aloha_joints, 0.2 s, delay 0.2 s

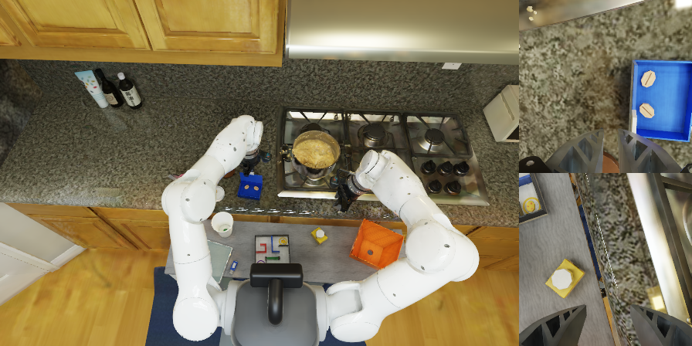R joints 72 -59 -88 -101 82 15 57, 401 -240 134, 8 25 -97, 96 -29 0, 31. L joints -39 -83 55 -62 -61 17 -67, 555 87 111, 14 -3 -99, -97 17 -15, 10. Camera -99 27 1172, 51 2 -86, 2 -100 -1
[-0.674, -1.446, 0.960, -1.086, -1.072, 0.298, -1.176, 0.12, 1.257, -1.034, -1.530, -1.764, 1.423, 0.262, 0.992, 0.36]

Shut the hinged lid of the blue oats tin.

[-0.790, -1.353, 0.954, -1.357, -1.090, 0.372, -1.072, 0.11, 1.257, -1.034, -1.530, -1.764, 1.423, 0.262, 0.992, 0.36]
